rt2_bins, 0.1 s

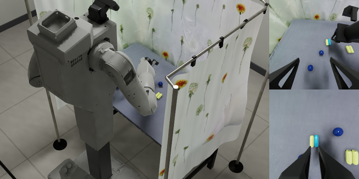R 567 37 80, 35 17 -92, 1 -98 -18, 21. L 431 155 171, 74 2 -67, 2 -100 0, 89. Base. Head 0 57. Camera -997 -1182 1989, 53 45 -72, 65 -76 0

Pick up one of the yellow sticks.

0 127 132 126 129 129 129 189 128 128 128 128 128 128 3 128 128 128 128 128
